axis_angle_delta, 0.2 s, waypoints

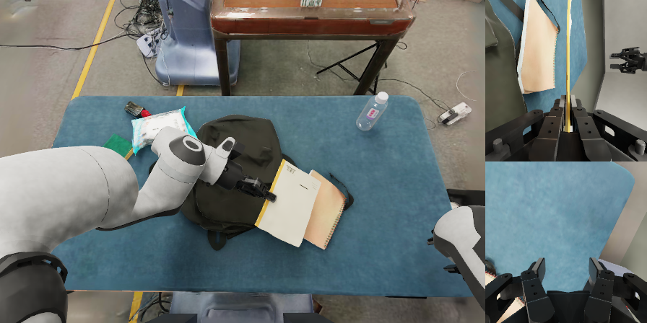R 260 -511 174, 0 0 -100, -93 -36 0, 55. L 415 -97 159, -34 -84 -43, -20 -38 90, 5. Camera 215 -40 855, 40 2 -91, 0 -100 -2

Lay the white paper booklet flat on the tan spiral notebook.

right position: 0.0 0.0 0.0
left position: 0.7 -4.7 -1.3; rotation: -0.24 0.19 -0.95 2.2; gripper: 0.0
